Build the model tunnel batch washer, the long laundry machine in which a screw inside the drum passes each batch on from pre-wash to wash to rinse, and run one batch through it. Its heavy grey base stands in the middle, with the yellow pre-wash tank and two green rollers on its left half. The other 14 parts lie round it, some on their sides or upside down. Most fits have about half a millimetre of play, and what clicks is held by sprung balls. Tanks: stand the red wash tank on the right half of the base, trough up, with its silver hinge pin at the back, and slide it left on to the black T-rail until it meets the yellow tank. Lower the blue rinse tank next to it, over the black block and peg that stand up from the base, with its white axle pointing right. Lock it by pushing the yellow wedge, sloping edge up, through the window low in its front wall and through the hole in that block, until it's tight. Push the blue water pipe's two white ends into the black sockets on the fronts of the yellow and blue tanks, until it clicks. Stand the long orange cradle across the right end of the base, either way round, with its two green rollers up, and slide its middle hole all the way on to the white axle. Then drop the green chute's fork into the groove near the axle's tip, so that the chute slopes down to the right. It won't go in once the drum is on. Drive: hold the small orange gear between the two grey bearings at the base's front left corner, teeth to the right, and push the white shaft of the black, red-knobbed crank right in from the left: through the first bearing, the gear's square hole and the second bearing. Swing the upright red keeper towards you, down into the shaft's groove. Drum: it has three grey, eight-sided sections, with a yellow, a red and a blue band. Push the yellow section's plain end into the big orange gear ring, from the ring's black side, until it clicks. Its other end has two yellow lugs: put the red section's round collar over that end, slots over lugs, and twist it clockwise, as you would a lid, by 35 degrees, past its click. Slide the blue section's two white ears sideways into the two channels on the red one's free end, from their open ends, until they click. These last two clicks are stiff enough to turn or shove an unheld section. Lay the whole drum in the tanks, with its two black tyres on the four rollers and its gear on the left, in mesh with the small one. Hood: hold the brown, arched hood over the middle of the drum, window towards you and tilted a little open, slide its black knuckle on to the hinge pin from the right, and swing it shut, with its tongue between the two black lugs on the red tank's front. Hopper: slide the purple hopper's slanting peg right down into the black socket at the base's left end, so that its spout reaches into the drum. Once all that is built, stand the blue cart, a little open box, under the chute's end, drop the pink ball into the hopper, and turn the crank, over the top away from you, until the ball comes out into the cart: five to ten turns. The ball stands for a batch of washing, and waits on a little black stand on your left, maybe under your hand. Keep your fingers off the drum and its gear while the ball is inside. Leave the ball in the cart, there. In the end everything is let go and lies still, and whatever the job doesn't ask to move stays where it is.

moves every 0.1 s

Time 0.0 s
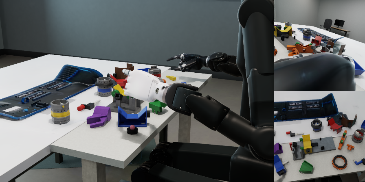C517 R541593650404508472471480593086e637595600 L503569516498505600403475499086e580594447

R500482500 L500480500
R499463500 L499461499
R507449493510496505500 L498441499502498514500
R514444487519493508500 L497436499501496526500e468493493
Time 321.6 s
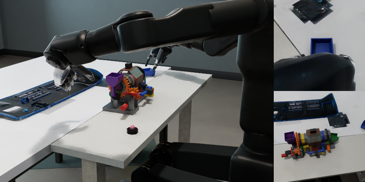C517 R516603678442578475462501592078e584565617 L461575521569553548434522571042e502529458

hold
hold
R496504499
R494508498
R493508496
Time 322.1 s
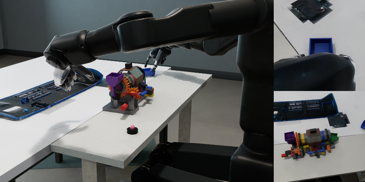C517 R516604678442578476462500592078e584565617 L461575521569553548434522571042e502529458

R493506496
R494504496
R495504496e492497494
R494505496e491496494
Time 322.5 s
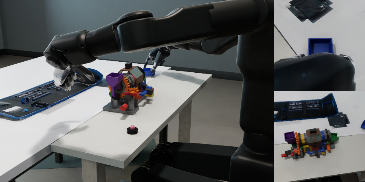C517 R514607678442578476462500593078e582563616 L461575521569553548434522571042e502529458

R491506493
R494504495
R498502498
hold
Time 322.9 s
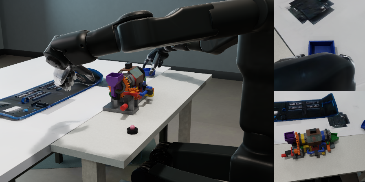C517 R512608676442577475462501592078e580562616 L461575521569553548434522571041e502529458

R499500499500499500460
R499500499500499500460
R500500500500500500460
R500500500500500500460
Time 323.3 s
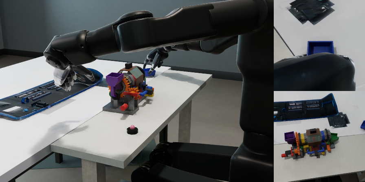C517 R512608676442577475461501592057e580562616 L461575521569553548434522571041e502529458

R501501500500500500460
R501500500500500500460
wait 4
R500481500
R500462500500500501490
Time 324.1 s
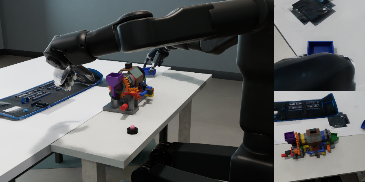C517 R513604675442577473460502592057e581564615 L461575521569553548434522571041e502529458

R500455481501490506490
R501459459501480510490
R503480442504472507490
R506500434506469502490e515530476
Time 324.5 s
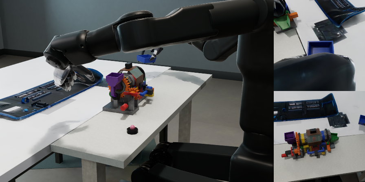C517 R512588659445573460435492575057e583570610 L461575521569553548434522571041e502529458

R505510432505468499490e513525480
R503515433504469497490
R503526442501475494490
R502533448498480492490
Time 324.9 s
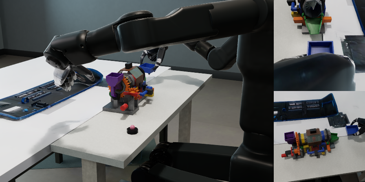C517 R512594635467577445411493544057e587577604 L461575521569553548434522571041e502529458

R499536465497490493490e512510498
R497537479497497496490e514509501
R502526495499500497490
R505511501
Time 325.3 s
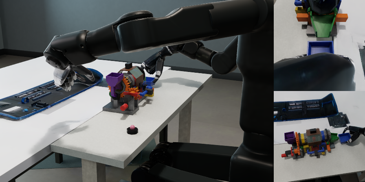C517 R512606626476577441407500538057e590580603 L461575521569553548434522571041e502529458

R502502501
hold
hold
hold
hold
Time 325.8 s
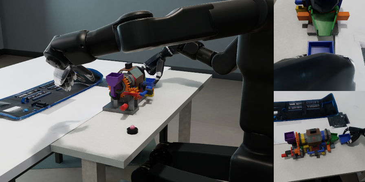C517 R512607626476577441407501538057e591580603 L461575521569553548434522571041e502529458

hold
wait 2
R497500495
R495500490
R496500492
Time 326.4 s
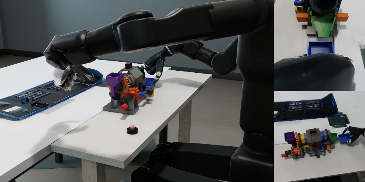C517 R512606625475577441408500539057e590580602 L461575521569553548434522571041e502529458

R496501490500500500490
R496502491
R496502490e504502500
R496503490e505502502
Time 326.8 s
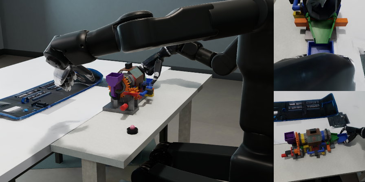C517 R510606622475576441408500539057e590581601 L461575521569553548434522571041e502529458

R498504492501500499490
R500502497
R500501498
hold
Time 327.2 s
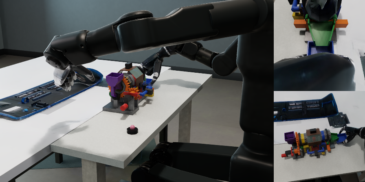C517 R509606621475577441408499539057e590581601 L461575521569553548434522571041e502529458

R500504498
R500507498
R501507498e504501504
R501505498e504501504
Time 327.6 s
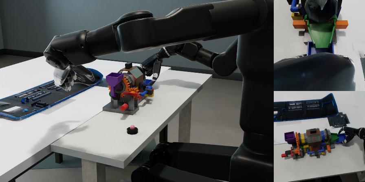C517 R508606620474577441408498539057e591581601 L461575521569553548434522571041e502529458

R502504501
R502502502
R501502501
R501502500
R501502500
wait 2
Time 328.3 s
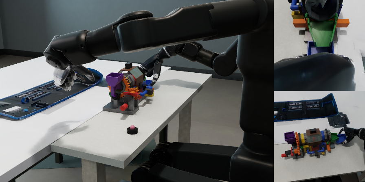C517 R509607620475577442408499539057e591581602 L461575521569553548434522571041e502529458

hold
hold
R500500500500500500529
R500500500500500500529
R500500500500500500520
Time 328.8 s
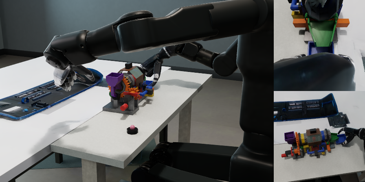C517 R509607620475577442408499539074e591581602 L461575521569553548434522571041e502529457

R500500500500500500506
hold
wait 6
R503487509 L510507489499499504491
R507474518 L520514478497497508491
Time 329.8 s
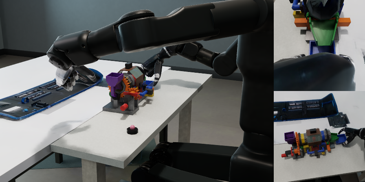C517 R510606621476577441408501539076e592580604 L464576521567557548433518572035e504528453

R511460528 L532523463495495512500
R512451532e506481538 L540529457494494516500
R515447526e516478549 L547535458494495516500e538490446
R521449522504500500500 L549538461494495515500e535494456
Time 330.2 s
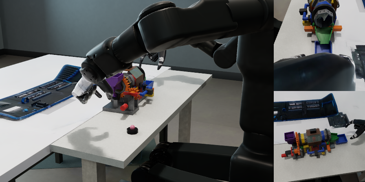C517 R515589628475575439408501539076e595574617 L477587508546575549425503566033e515523434

R521456517505500499500 L548543473497496509500
R520461515505500499500 L548546484499499503500
R513477510503500500500 L536542498
R506490508 L528537510499500496500
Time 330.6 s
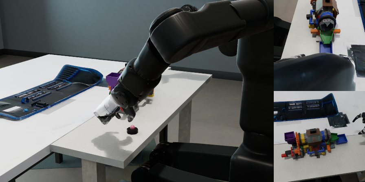C517 R521576632475577442408499539076e602566631 L491601503539579548423499564033e520526428

R501498502 L515521510
Re502496505 L507508505
Re502496504 L501502500
hold
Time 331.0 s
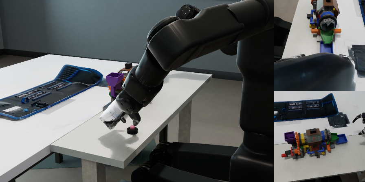C517 R521576632476577441408500538076e603565632 L494605506541577549423500564033e519530429

hold
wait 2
L502505503
L503508505
L505509506
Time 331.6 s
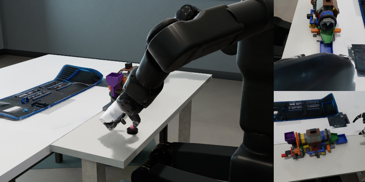C517 R521576632475577441408500538076e603565632 L494606507540578548423500564033e519531430

L505508506
L504505504
L504505504
L503506504
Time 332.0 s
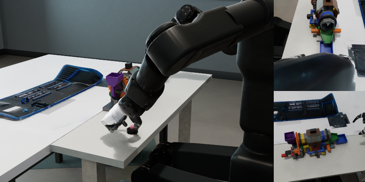C517 R521576632475577441408500538076e603565632 L495609508540578548423500564033e518533431

L504506505
L504505505
L502503503
L502502501
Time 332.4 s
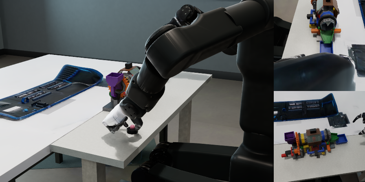C517 R521576632475577441408500538076e603565632 L496610509540578549423500564033e518534431

L503502501500500500469
L502502501500500500469
L502502500500500499491
L502501500500500499491
L501501500500500500491
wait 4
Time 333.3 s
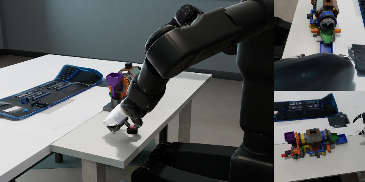C517 R521576632475577441408500538076e603565632 L496610509540578549423499564013e518535431

L499485501
L497469502
L492452511
L484441520501500503491
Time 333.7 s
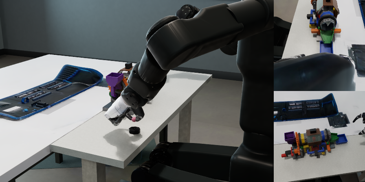C517 R521576632475577441408500538076e603565632 L497601511542577547423504563013e518529431

L481440535502501504491
L479444543502501504491
L477449551503501503491
L477453556503501503491
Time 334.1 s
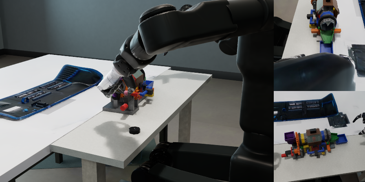C517 R521576632475577441408500538076e603565632 L490584525541578547422504562013e513524436

L480463552503501503491
L483471545503502503491
L486478539502501502491e481489533
L490483528e486485525
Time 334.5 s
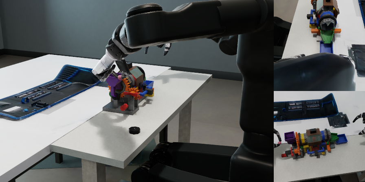C517 R521576632475577441408500538076e603565632 L486578539542577548422503563013e506524447

L489486525502501503491
L488489524
L491492522
L494493518e492488519
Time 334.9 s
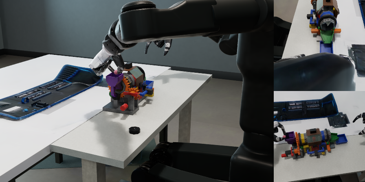C517 R521576632475577441408500538076e603565632 L482576548541578548423501563014e502523455

L495494514e494485516
L494492513
L495493512502501502491
L497497509
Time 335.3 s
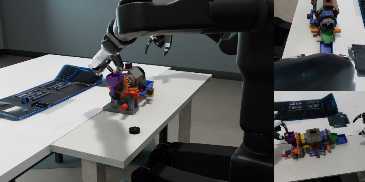C517 R521576632475577441408500538076e603565632 L481576551541578548423502563014e500520460

L497498509e497490510
L497498509e497487512
L496495508
L496492507502500502490
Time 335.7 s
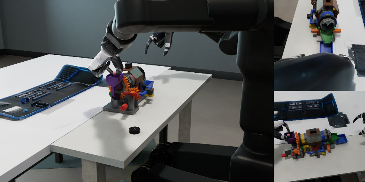C517 R521576632475577441408500538076e603565632 L481578553541578547423502564014e499518463

L498493504
L498494503
L498494502
L498494502
L498494502
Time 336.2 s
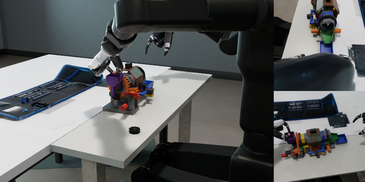C517 R521576632475577441408500538077e603565632 L480578554540578548423501563014e499518464

L498495501
L499496501
L499497501
hold
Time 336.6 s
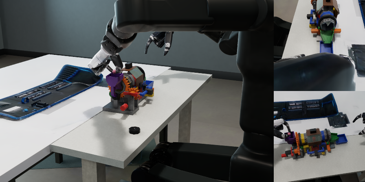C517 R521576632475577441408500538077e603565632 L480577555540578548423500564014e499518464

hold
hold
hold
L500500500500500500533
L500500500500500500533
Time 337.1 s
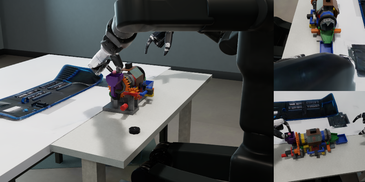C517 R521576632475577441408500538077e603565632 L480577555540578548423500564026e499518464

L500500500500500500521
L500500500500500500506
hold
hold
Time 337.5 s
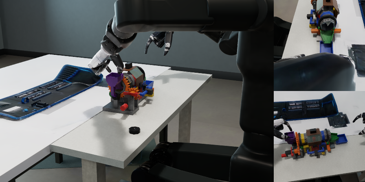C517 R521576632475577441408500538077e603565632 L480577555540578548423500564037e499518464

hold
hold
hold
hold
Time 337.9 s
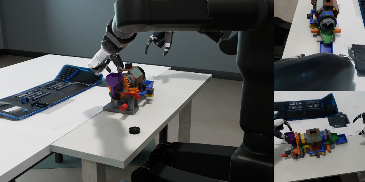C517 R521576632475577441408500538077e603565632 L480577555540578548423500564037e499518464

hold
hold
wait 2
L493487490
L486475480
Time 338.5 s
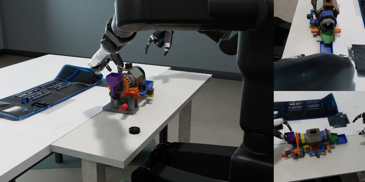C517 R521576632475577441408500538077e603565632 L481576554541577548424501564037e499517463

L484478468502490488540
L487489462504481475540
L494503463504480469525e509494478
L498513466503481468511e507498483
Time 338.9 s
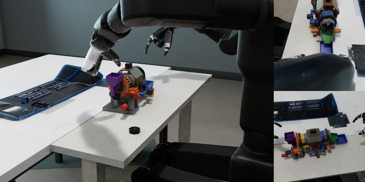C517 R521576632475577441408500538077e603565632 L476570541553556564416527547079e503513453

L502517471503482469506
L503517474505482469500
L506522474506481468500
L507524474506481467500
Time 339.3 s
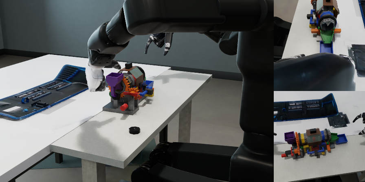C517 R521576632475577441408500538077e603565632 L478574533552523582426559531080e505517448

L510526477506481467500e505511490
L511527479506481467500e504511492
L516525488507483470500
L518523495508485471500
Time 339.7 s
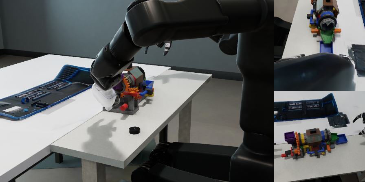C517 R521576632475577441408500538077e603565632 L480581528535496594448582523080e507521445

L520519507504492480500
L519514518502498490500
L515506523501501496500
L510500521e492500514
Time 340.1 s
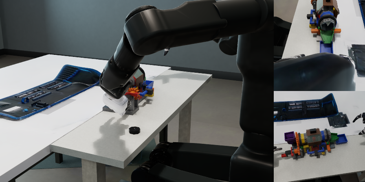C517 R521576632475577441408500538077e603565632 L486586533525486596462590523080e506526447

L506499512e495497510
L503498506
hold
hold
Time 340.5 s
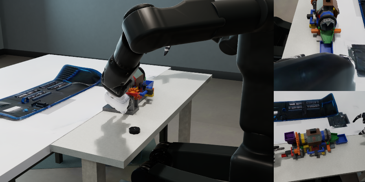C517 R521576632475577441408500538077e603565632 L487586535526486595463590524080e505525449

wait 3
L503512498
L506522495
L514524492
L520521490
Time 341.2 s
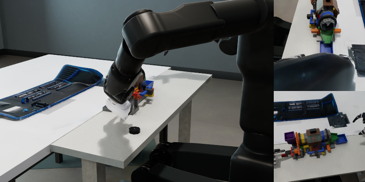C517 R521576632475577441408500538077e603565632 L488591535526486596461589523080e505528449

L523511489
L524504489
L521494489
L516486490
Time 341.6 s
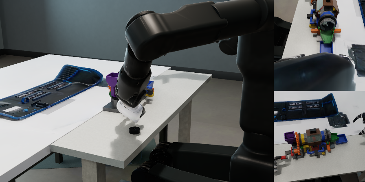C517 R521576632475577441408500538077e603565632 L498592532526485595463590524080e507528445

L508479494
L503475497
L494475501
L487476503
